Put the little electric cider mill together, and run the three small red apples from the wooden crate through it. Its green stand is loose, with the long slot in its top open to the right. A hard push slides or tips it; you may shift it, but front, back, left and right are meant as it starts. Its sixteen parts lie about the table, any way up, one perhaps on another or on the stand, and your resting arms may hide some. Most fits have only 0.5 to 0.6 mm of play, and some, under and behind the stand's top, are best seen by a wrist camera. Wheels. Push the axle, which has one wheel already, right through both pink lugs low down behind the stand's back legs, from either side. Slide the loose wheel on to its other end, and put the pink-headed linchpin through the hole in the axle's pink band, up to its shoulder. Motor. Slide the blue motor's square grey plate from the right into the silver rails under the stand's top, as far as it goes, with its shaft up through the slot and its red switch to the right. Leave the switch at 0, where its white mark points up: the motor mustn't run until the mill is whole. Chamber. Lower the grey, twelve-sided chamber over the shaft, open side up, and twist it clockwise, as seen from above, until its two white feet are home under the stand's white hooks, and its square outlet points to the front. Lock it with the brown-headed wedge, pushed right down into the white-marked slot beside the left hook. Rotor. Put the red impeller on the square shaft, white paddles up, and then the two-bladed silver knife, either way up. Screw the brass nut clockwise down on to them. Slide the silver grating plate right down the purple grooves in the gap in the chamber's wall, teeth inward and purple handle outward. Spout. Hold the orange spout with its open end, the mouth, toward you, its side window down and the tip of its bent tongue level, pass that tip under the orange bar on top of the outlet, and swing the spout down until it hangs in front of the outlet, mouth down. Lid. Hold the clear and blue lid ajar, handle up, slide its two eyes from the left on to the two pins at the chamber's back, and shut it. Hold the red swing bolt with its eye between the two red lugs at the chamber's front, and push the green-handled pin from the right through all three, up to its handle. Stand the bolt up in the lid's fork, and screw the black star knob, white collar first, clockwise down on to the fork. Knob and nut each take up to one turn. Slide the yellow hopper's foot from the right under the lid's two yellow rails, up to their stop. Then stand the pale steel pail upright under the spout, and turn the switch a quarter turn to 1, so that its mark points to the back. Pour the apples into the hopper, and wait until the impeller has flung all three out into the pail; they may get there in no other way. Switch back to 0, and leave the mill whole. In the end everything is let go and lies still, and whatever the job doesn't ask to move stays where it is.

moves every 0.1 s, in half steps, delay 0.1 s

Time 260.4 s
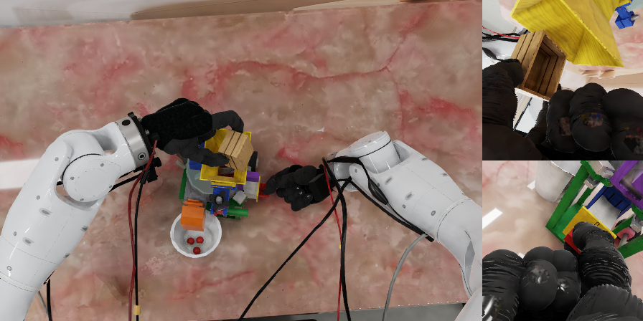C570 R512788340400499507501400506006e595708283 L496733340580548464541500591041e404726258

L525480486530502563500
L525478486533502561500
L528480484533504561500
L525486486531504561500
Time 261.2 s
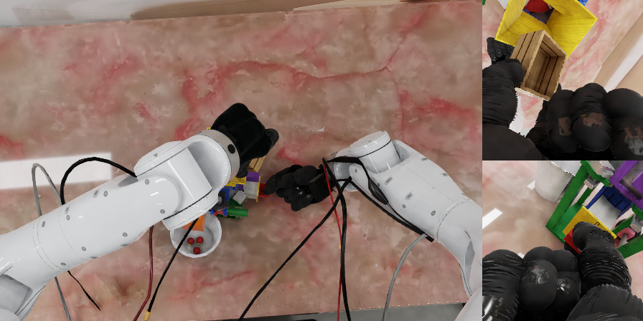C570 R512788340400499507501400506006e595708283 L503730337507600497542500591041e413710279

L516496477521520530500
L509490465520538518500
L511486451521554508500
L503486446522558506500
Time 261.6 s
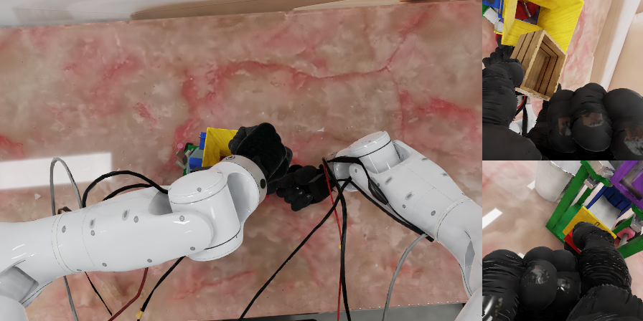C570 R512788340400499507501400506006e595708283 L506729331489598514560495580041e414705283

L501486444522558506500
L503492444520558506500
L501500444521558508500
L501522448519556508500
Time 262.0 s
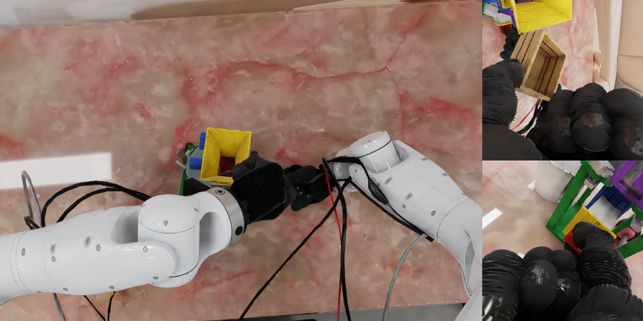C570 R512788340400499507501400506006e595708283 L508726320496594533588488546041e402702277

L501540450518552506500
L500576456514544505500
L500604456511540507500
L500628454509542507500
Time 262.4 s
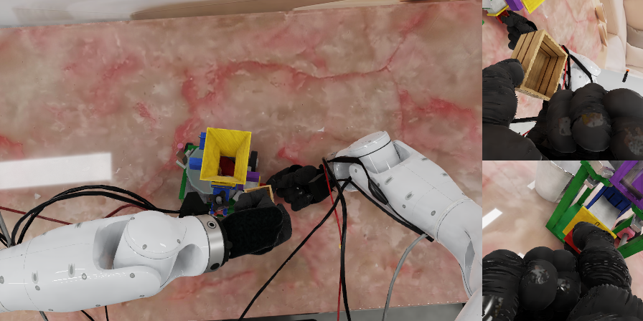C570 R512788340400499507501400506006e595708283 L509735312507588546599487510041e394702270

L500636454509544507500e490526473
L498640454509544507500e500526482
L500638454509542507500
L500636454511544507500
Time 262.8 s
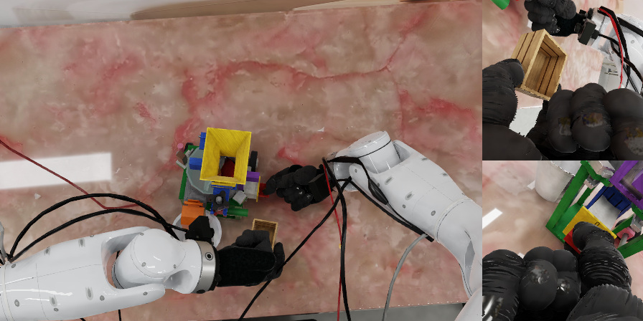C570 R512788340400499507501400506006e595708283 L510760304519584551597492477041e393706266

L502634452513544507500
L500622462509536507500
L501608468506530505500
L499588484504516502500
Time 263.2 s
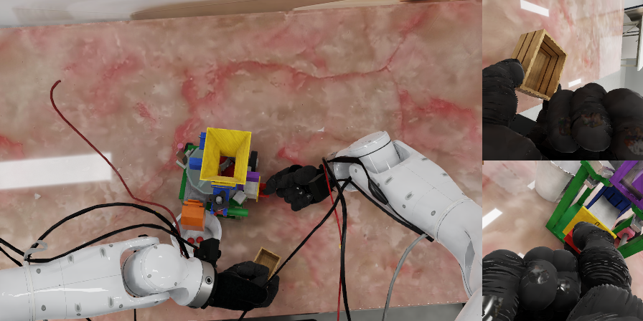C570 R512788340400499507501400506006e595708283 L511784296531580552587499450041e398711268

L497576490
L499550494
L499530494
L500512496
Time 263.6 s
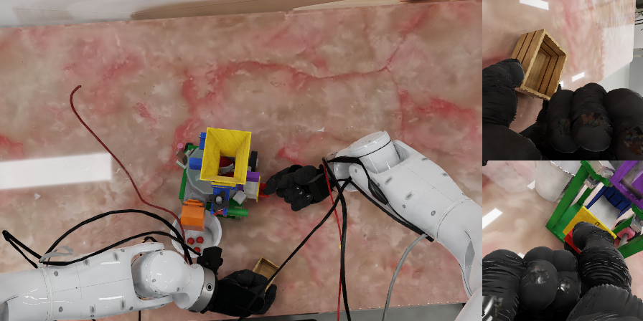C570 R512788340400499507501400506006e595708283 L511796295533580551584500446041e402715269

L500506496
hold
hold
hold
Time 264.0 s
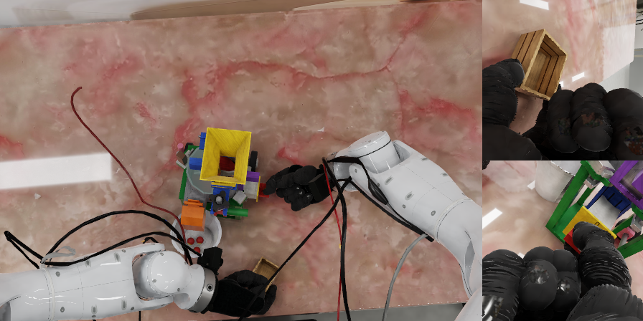C570 R512788340400499507501400506006e595708283 L511797295533580551584500446041e402715269

hold
hold
hold
hold
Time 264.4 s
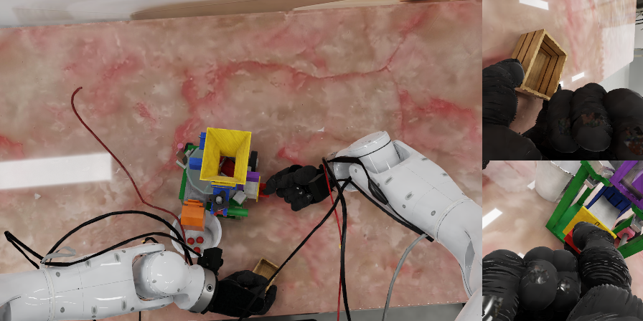C570 R512788340400499507501400506006e595708283 L511797294533579551584500446041e402715269

hold
hold
hold
hold
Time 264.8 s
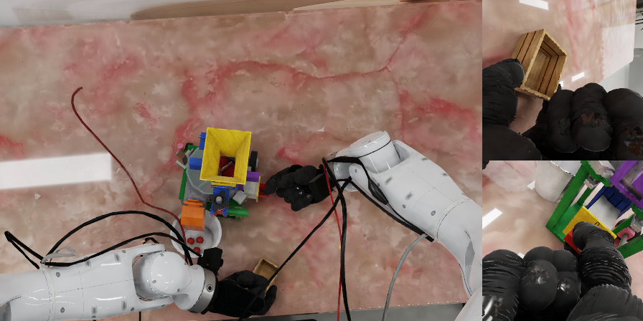C570 R512788340400499507501400506006e595708283 L511797294533579551584500446041e402715269

hold
hold
hold
hold
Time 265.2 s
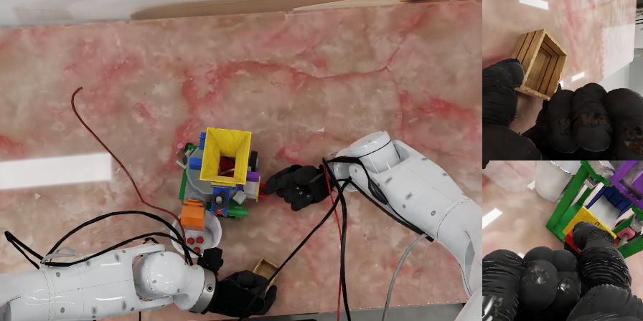C570 R512788340400499507501400506006e595708283 L511797294533579551584500446041e402715269

hold
hold
hold
hold
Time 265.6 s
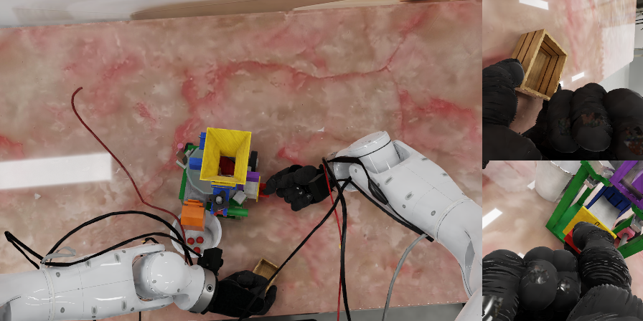C570 R512788340400499507501400506006e595708283 L511797294533579551584500446041e402715269

hold
hold
hold
hold
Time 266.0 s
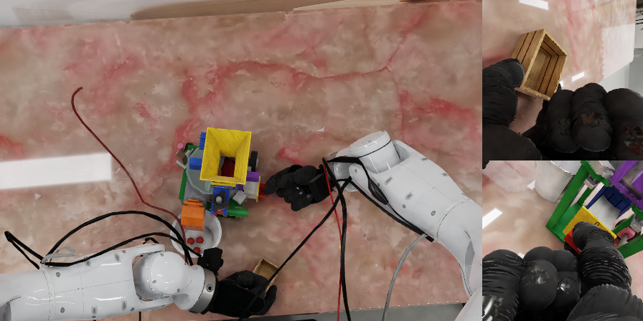C570 R512788340400499507501400506006e595708283 L511797294533579551584500446041e402715269

hold
hold
hold
hold
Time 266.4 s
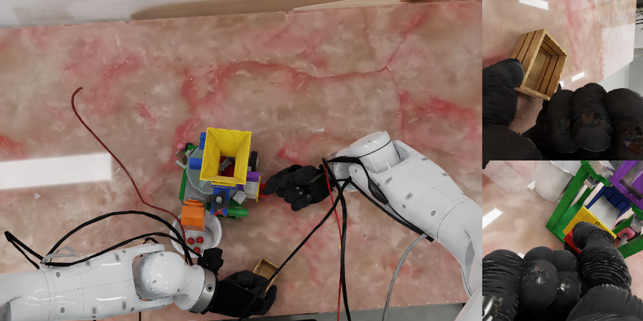C570 R512788340400499507501400506006e595708283 L511797294533579551584500446041e402715269

hold
hold
hold
hold
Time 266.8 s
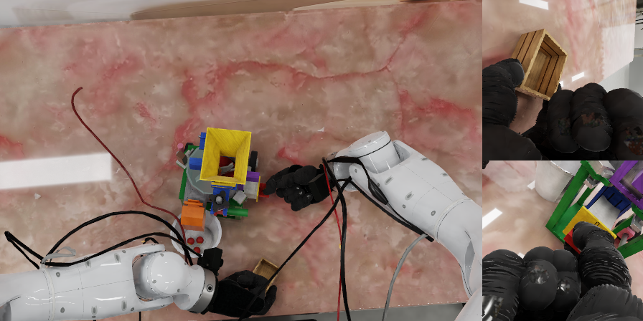C570 R512788340400499507501400506006e595708283 L511797294533579551584500446041e402715269

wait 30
L500500500500500500514
L500500500500500500507
hold
L502496504
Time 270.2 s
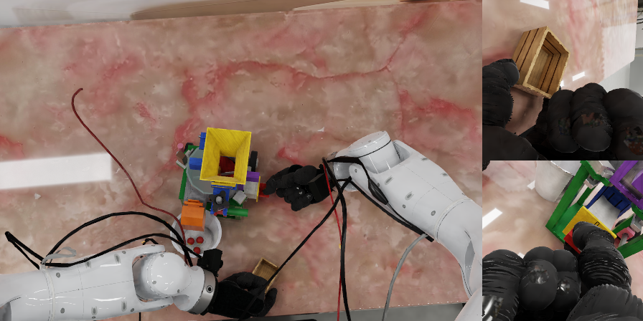C570 R512788340400499507501400506006e595708283 L511798294533580551584500446046e402716268

L502496504
L502496504
L502496502
L504494504500500500511
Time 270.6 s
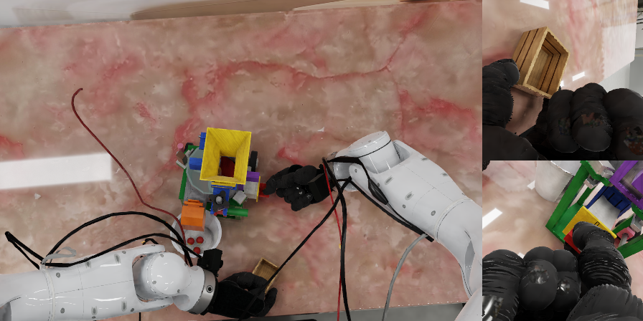C570 R512788340400499507501400506006e595708283 L511798294533580551584500446046e402715269

L505490509500500500511
L502480502500500500509
L499474494
L488458483
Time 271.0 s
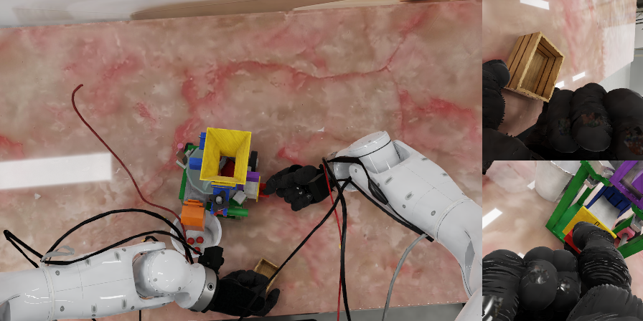C570 R512788340400499507501400506006e595708283 L511795294532580551584500446056e401714269

L480446478
L460452480
L443464487
L411468490
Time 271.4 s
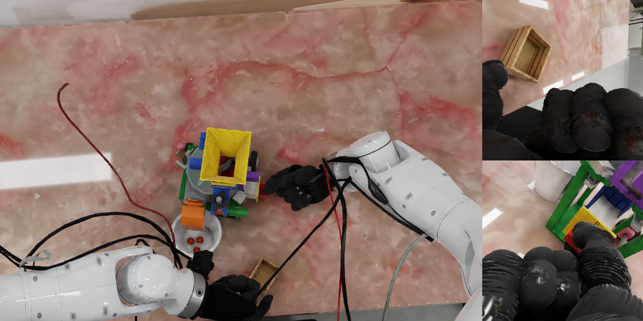C570 R512788340400499507501400506006e595708283 L505787291532580551584500446057e394709265

L387464488
L378466491
L386468492
L414476494
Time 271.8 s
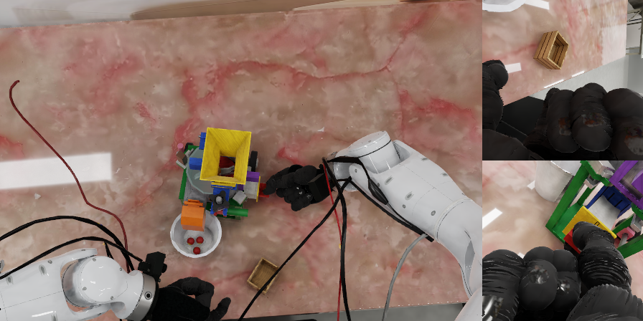C570 R512788340400499507501400506006e595708283 L484780289533580551584500446057e381699254

L440484496
L472490495
L490496497
hold
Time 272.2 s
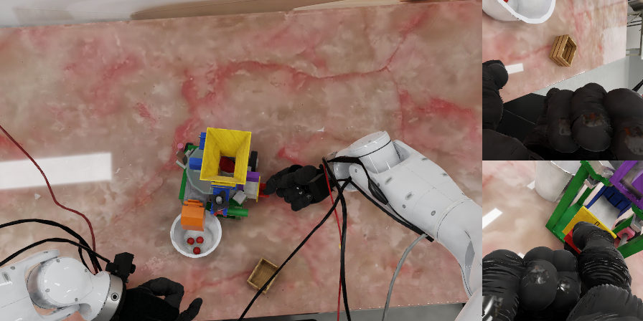C570 R512788340400499507501400506006e595708283 L474777288532580551584500446057e376693246

hold
hold
hold
hold
